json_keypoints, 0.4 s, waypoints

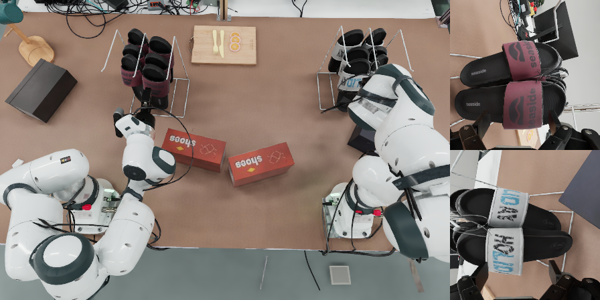R 382 -539 224, 75 -10 -66, -66 -19 -73, 85. L 349 288 226, 95 7 -31, 32 -22 92, 85. Camera -167 -11 1108, 33 0 -95, 1 -100 1
{"right": {"points": [291.8, -527.1, 303.1, 416.3, -528.8, 262.5, 347.1, -548.8, 186.3]}, "left": {"points": [235.0, 278.7, 263.3, 365.5, 276.0, 273.8, 331.7, 299.3, 177.5]}}

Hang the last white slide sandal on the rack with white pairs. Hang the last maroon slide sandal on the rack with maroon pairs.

{"right": {"points": [274.4, -520.8, 329.9, 393.6, -526.1, 276.0, 316.0, -542.6, 207.7]}, "left": {"points": [189.6, 273.1, 273.1, 320.4, 279.5, 272.1, 276.6, 300.3, 179.0]}}
